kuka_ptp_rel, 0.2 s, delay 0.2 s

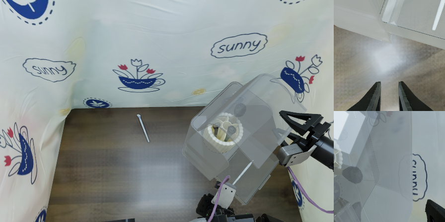R joints -23 59 80 -53 -57 -113, 268 -274 433, 76 59 -29, 28 10 95, 65. L joints -86 121 99 -55 -31 -53, 115 -137 132, 52 -16 -84, -46 -88 -12, 18. Camera 60 40 938, 45 -3 -89, -3 -100 2

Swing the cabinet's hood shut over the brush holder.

R: PTP_REL {A1 -2.11, A2 -2.47, A3 -4.38, A4 2.32, A5 -0.51, A6 2.79}
R: GRIP(78.7)
L: PTP_REL {A1 2.18, A2 -2.50, A3 -3.95, A4 1.05, A5 0.08, A6 -0.17}
L: GRIP(18.2)
